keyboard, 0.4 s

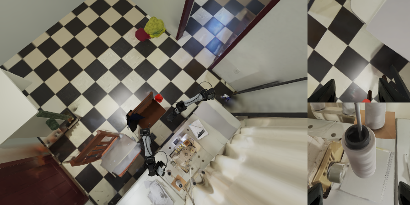R 96 1525 -319, 73 56 -40, -51 5 -86, 84. L 552 1534 424, 32 93 17, -9 21 -97, 46. Camera 1779, 0 97 23, 100 0 0

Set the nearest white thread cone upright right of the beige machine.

R> s3
